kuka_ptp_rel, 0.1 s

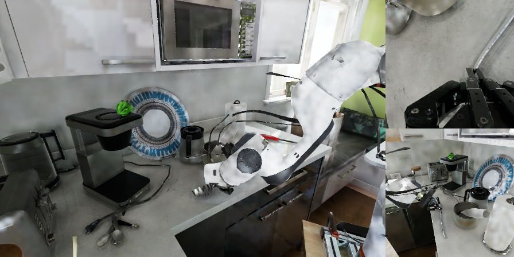R joints -16 -1 7 -145 -92 154 -1, 523 -116 29, 47 -51 -72, -81 8 -58, 7. Camera 305 525 540, 42 -84 -35, -90 -44 -2

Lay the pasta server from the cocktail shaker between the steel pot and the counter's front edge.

PTP_REL {A1 0.01, A2 -0.01, A3 0.03, A4 0.00, A5 0.06, A6 -0.02, A7 -0.02}
GRIP(0.3)
